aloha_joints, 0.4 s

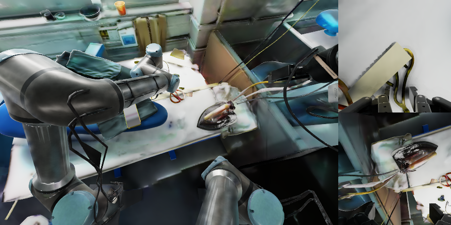R joints 45 -126 111 -95 -71 -42, 373 -372 402, 45 0 -89, 0 100 0, 87. L joints 58 -55 91 -126 -90 -2, 629 66 12, 0 0 -100, 50 86 0, 35. Camera 73 -1 751, 47 0 -88, -1 -100 -1
[1.012, -0.954, 1.589, -2.204, -1.574, -0.030, 0.40, 0.779, -2.196, 1.946, -1.663, -1.245, -0.730, 1.00]

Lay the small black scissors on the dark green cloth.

[1.011, -0.960, 1.584, -2.196, -1.574, -0.030, 0.40, 0.779, -2.196, 1.946, -1.663, -1.245, -0.730, 1.00]
